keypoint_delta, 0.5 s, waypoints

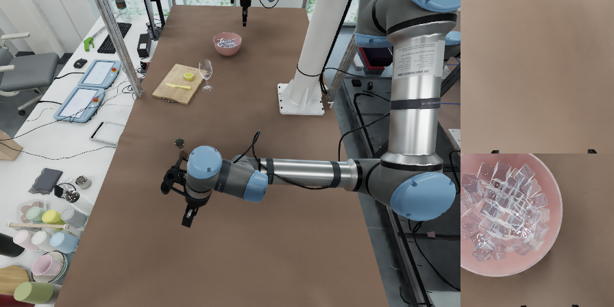R 99 835 1652, 0 100 0, 6 0 100, 47. L -120 753 286, -21 98 0, 29 6 95, 88. Camera 1015, 0 83 56, 100 0 0

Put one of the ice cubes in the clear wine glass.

R480523440502501515499500486
